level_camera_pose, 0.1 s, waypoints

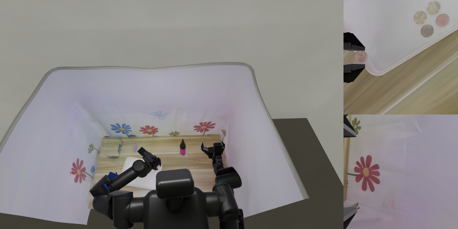R 242 1083 531, -4 30 95, 100 -4 6, 107. L -128 1317 441, 18 98 4, 65 -15 74, 25. Camera 1388, -2 82 57, 100 2 0
R560771383496530595600496506107 L468829360518598504565485574025

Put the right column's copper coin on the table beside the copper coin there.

R560771383496530595600496505107 L501829363542589516535468588014
